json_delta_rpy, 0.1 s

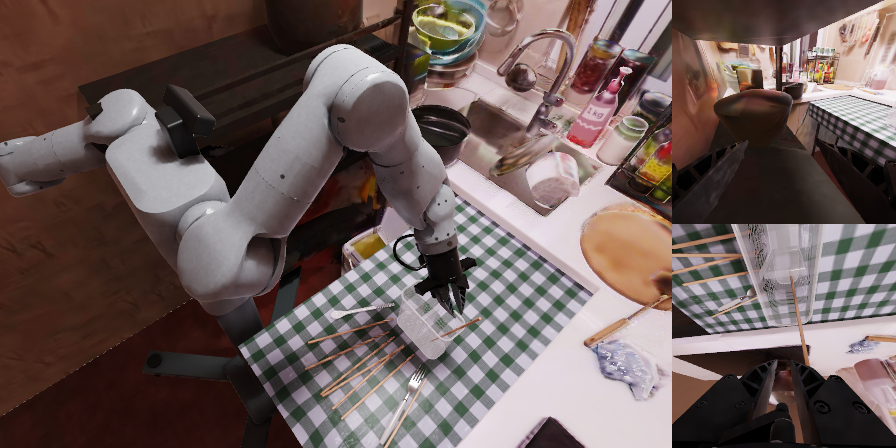R 339 -422 244, -10 -65 -75, 99 -16 2, 15. L 250 406 210, 90 -36 -26, -37 -93 0, 83. Camera -65 -520 966, 39 48 -79, 78 -63 0

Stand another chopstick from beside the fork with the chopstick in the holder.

{"right": {"position": {"x": -14.5, "y": -13.2, "z": 13.0}, "rotation": {"roll": 2.4, "pitch": -2.2, "yaw": -2.4}, "grip": 0.19}}
